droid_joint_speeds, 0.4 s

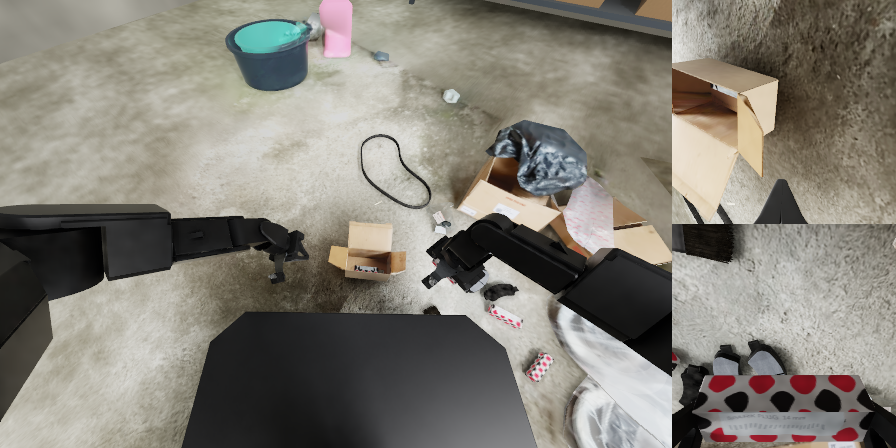R joints -26 38 53 -90 22 79 35, 437 -265 172, 10 -15 -98, 82 58 -1, 83. L joints 48 -37 -100 75 -61 -7 29, 474 135 156, -2 -58 -82, 1 82 -58, 0. Torso joints 323. Base. Camera 216 27 774, 51 3 -86, 2 -100 -2

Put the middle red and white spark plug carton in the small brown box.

[-0.76, -0.40, 1.23, 0.12, 0.70, -0.22, -0.95, 0.19, 0.00, 0.00, 0.00, 0.00, 0.00, 0.00, 0.00, 1.00, 0.000, 0.000, 0.000, 0.000]
